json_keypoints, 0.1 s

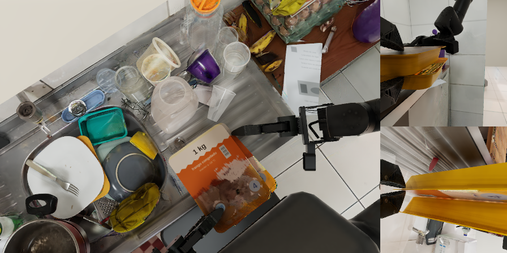R 269 -161 85, 50 84 -23, -2 28 96, 6. L 125 4 102, 16 -97 -19, -2 19 -98, 44. Camera 217 30 970, 15 -11 -98, -57 -82 0
{"right": {"points": [209.8, -261.2, 113.1, 269.7, -164.4, 73.2, 269.2, -157.3, 97.7]}, "left": {"points": [105.8, 119.6, 125.8, 124.4, 9.8, 71.0, 125.7, -2.7, 133.9]}}

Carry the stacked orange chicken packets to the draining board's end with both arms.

{"right": {"points": [211.9, -276.1, 112.3, 271.6, -178.5, 75.0, 271.2, -172.9, 94.2]}, "left": {"points": [107.5, 103.7, 125.4, 126.2, -7.0, 73.8, 127.5, -18.1, 131.2]}}
